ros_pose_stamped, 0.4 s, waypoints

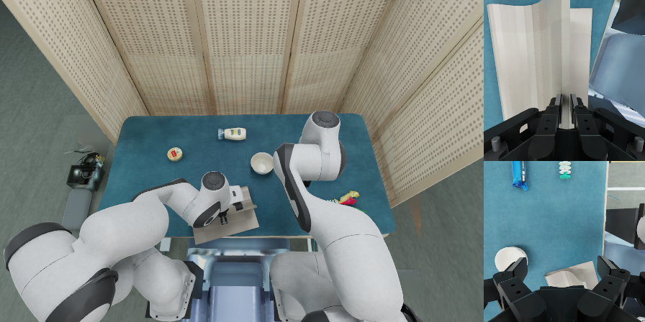R 337 -245 332, 3 0 -100, -100 -1 -3, 85. L 233 51 147, 0 0 -100, -96 -29 0, 11. Camera -92 -49 1166, 50 2 -87, 3 -100 -1
right_pose: {position: {x: 0.3372, y: -0.2451, z: 0.3322}, orientation: {x: -0.711, y: 0.703, z: -0.011, w: 0.012}}
right_gripper: {position: 0.0849}
left_pose: {position: {x: 0.2327, y: 0.0514, z: 0.1471}, orientation: {x: 0.804, y: -0.594, z: -0.001, w: 0.001}}
left_gripper: {position: 0.0109}

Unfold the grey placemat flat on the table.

left_pose: {position: {x: 0.2498, y: 0.0569, z: 0.2083}, orientation: {x: 0.883, y: -0.469, z: -0.003, w: 0.000}}
left_gripper: {position: 0.0003}
